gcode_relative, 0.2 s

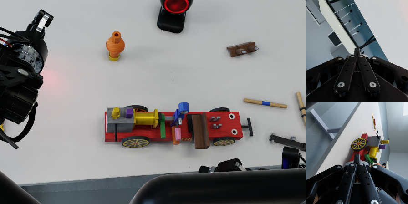R 176 -63 123, 40 79 -47, 36 34 87, 0. L 483 294 242, 88 -9 -46, -35 53 -77, 0. Camera 3 197 883, 41 -18 -89, -9 -98 16

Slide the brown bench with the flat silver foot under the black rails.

T1 G91 G1 X19.5 Y4.5 Z-5.5 A4.1 B-6.8 C-9.1 S0.0
